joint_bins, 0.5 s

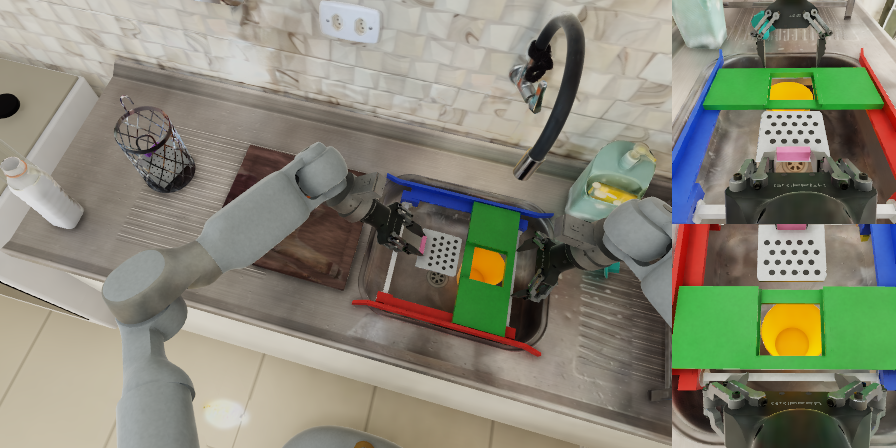R joints 27 51 -81 72 36 -21 -63, 557 -184 124, 0 32 -95, 100 -1 0, 102. L joints 4 -51 40 -69 -33 16 64, 560 19 143, 0 -76 -65, -100 0 0, 40. Camera 173 102 1025, 40 11 -91, 27 -96 0

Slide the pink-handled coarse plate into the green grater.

128 128 128 128 128 128 128 255 128 124 128 129 128 129 127 0
